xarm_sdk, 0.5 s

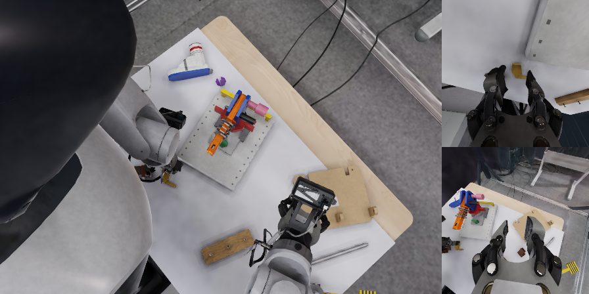R 373 -203 249, 80 38 -47, 42 -91 -1, 35. L 191 85 35, 0 1 -100, 50 -87 -1, 39. Camera 142 -192 1115, 17 20 -96, 76 -65 0
right.set_servo_cartesian([372.5, -203.1, 249.0, -179.1, -62.1, 24.1])
right.set_gripper_position(249)
left.set_servo_cartesian([191.4, 84.8, 34.6, -179.5, -0.2, 30.0])
left.set_gripper_position(273)

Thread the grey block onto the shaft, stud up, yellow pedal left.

right.set_servo_cartesian([372.5, -203.2, 249.0, -179.0, -62.1, 24.1])
right.set_gripper_position(251)
left.set_servo_cartesian([192.0, 84.3, 21.4, -179.6, -0.3, 29.9])
left.set_gripper_position(265)
